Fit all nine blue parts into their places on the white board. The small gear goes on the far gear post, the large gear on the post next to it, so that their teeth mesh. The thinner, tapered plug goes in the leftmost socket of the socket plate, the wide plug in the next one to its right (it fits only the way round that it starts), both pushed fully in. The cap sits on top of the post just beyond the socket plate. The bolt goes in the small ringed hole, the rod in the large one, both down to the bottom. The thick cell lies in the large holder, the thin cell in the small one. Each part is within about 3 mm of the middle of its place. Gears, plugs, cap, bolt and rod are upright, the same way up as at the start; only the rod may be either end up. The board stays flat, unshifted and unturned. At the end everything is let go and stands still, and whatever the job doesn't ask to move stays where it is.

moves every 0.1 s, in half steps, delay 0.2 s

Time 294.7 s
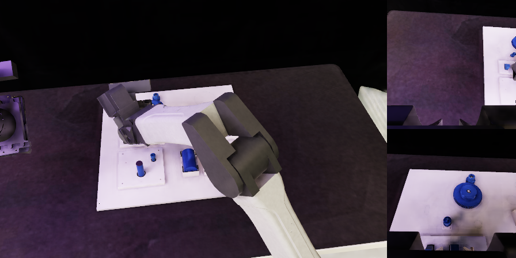C547 R464677411493562578599495512030 L414637363486577563598500522025

R520360500502498509500
R528338502508498512500
R522350513511498515500
R543352507509498514500
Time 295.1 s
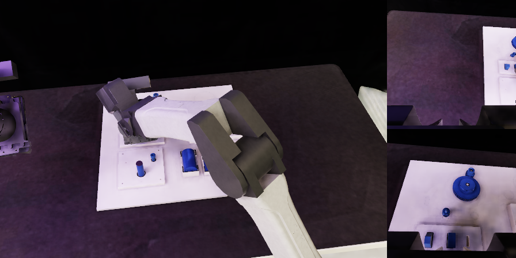C547 R466673406494568573599493515030 L414637363486577563598500522025

R561356501508498512500
R564370496506498510500
R576382488505496507500
R582396481503494505500
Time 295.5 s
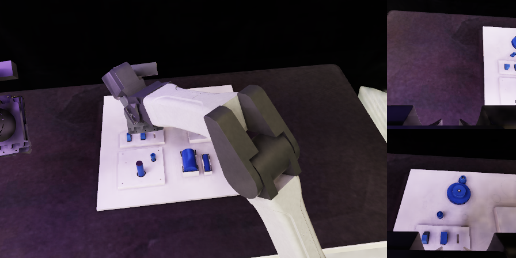C547 R472663406492568573599496514030 L414637363486577563598500522025

R578410478501492504500
R583408477501492504500
R585406477501492504500
R583406477503492505500
